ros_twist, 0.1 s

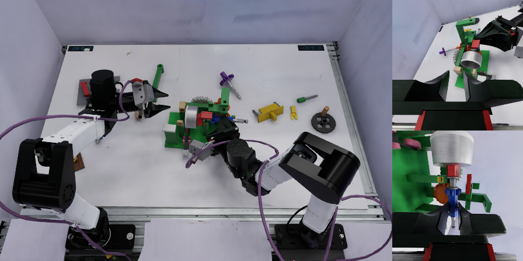R 337 -60 123, 89 41 -18, 21 -3 98, 21. L 371 114 193, 27 -95 -17, -93 -20 -32, 34. Camera -155 3 955, 48 2 -88, 0 -100 -2

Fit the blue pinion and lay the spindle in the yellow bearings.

right_twist: {linear: {x: 0.009, y: 0.003, z: -0.001}, angular: {x: 0.00, y: 0.00, z: 0.00}}
right_gripper: {position: 0.000}
left_twist: {linear: {x: 0.000, y: 0.000, z: 0.000}, angular: {x: 0.00, y: 0.00, z: 0.00}}
left_gripper: {position: 0.035}
